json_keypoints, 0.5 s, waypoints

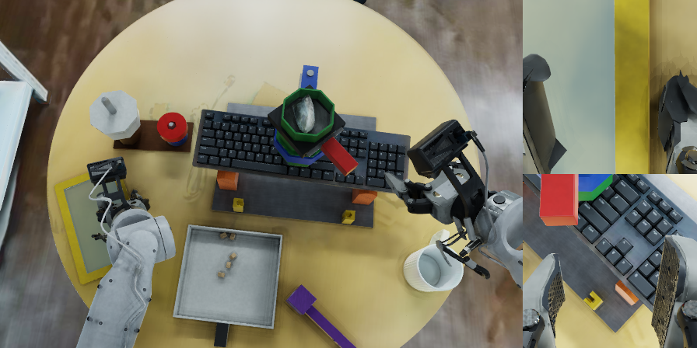R 462 -157 314, 56 60 -58, 73 -68 0, 49. L 406 370 20, 45 52 -73, 50 -82 -28, 51. Camera 221 22 918, 31 5 -95, 16 -99 0
{"right": {"points": [395.7, -228.8, 383.1, 437.3, -133.6, 313.9, 487.6, -180.6, 313.8]}, "left": {"points": [352.4, 307.2, 106.8, 423.9, 340.8, 9.6, 387.9, 399.2, 29.6]}}

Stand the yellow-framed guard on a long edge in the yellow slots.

{"right": {"points": [395.8, -229.1, 382.9, 436.9, -133.5, 313.7, 488.2, -181.2, 313.7]}, "left": {"points": [330.8, 339.8, 107.2, 401.6, 373.5, 9.7, 365.6, 431.3, 29.3]}}
